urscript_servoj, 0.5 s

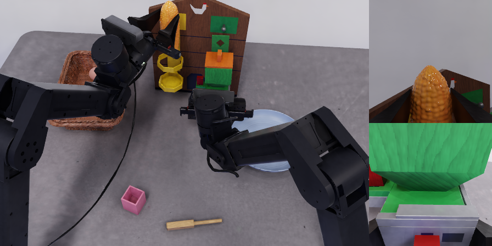R joints 37 123 70 36 38 9, 505 -47 94, 96 -3 -26, -2 -100 4, 60. L joints -20 118 76 62 13 -3, 551 77 291, 81 -50 31, -53 -85 -1, 41. Camera -131 -16 743, 64 5 -77, 9 -100 0
servoj([0.6469, 2.1485, 1.2245, 0.6336, 0.6680, 0.1535]) # right
rq_move(81) # right
servoj([-0.3575, 2.0614, 1.3242, 1.0747, 0.2246, -0.0513]) # left
rq_move(136) # left

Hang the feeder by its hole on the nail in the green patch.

servoj([0.6451, 2.1362, 1.2400, 0.6611, 0.6721, 0.1563]) # right
rq_move(201) # right
servoj([-0.3590, 2.0720, 1.3173, 1.0958, 0.2247, -0.0539]) # left
rq_move(255) # left
